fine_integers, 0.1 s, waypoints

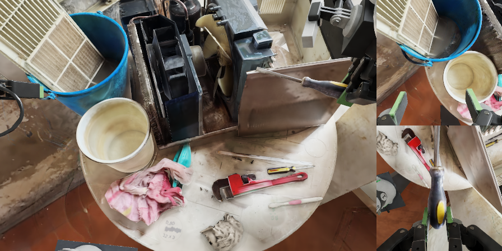R 365 -255 440, -2 -3 -100, 97 -24 -1, 28. L 352 368 400, 48 1 -88, 2 -100 0, 91. Camera 100 -28 844, 41 9 -91, 10 -99 -6
36490,-25517,43976,24695,19294,-517,2795,35189,36762,39989,-30399,-289,-7846,9080

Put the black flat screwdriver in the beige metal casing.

47535,-25452,43976,27746,15243,244,45,35188,36758,39992,-30400,-289,-7847,9080
